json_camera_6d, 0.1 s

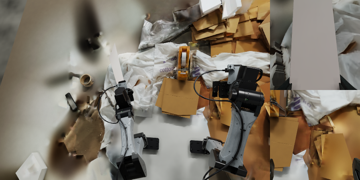R 411 -15 756, 23 -18 96, 97 0 -23, 98. L -75 9 1039, -17 -43 89, 97 -25 6, 42. Camera 1122, -23 -30 -93
{"right": {"position": [0.411, -0.015, 0.756], "rotation": [-0.045, -0.983, -0.178, 0.972, -0.002, -0.233], "gripper": 0.098}, "left": {"position": [-0.075, 0.009, 1.039], "rotation": [-0.199, -0.866, -0.459, 0.966, -0.253, 0.059], "gripper": 0.042}}

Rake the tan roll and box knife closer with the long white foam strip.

{"right": {"position": [0.411, -0.015, 0.756], "rotation": [-0.045, -0.983, -0.179, 0.973, -0.002, -0.233], "gripper": 0.098}, "left": {"position": [-0.035, 0.011, 1.050], "rotation": [-0.297, -0.845, -0.444, 0.954, -0.281, -0.103], "gripper": 0.000}}
